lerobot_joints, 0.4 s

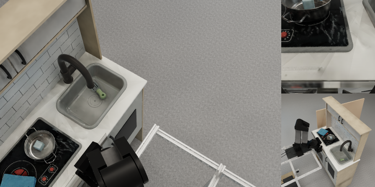R joints -30 103 3 59 -25 -18, 241 -69 -58, 81 2 -59, 1 -100 -3, 57. Camera -36 49 985, 26 -39 -88, -84 -55 0
{"j1.pos": -29.7, "j2.pos": 102.9, "j3.pos": 2.7, "j4.pos": 59.4, "j5.pos": -24.8, "j6.pos": -17.8, "grip.pos": 77}

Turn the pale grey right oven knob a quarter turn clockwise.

{"j1.pos": -29.4, "j2.pos": 102.3, "j3.pos": 2.6, "j4.pos": 58.3, "j5.pos": -24.4, "j6.pos": -17.6, "grip.pos": 79}
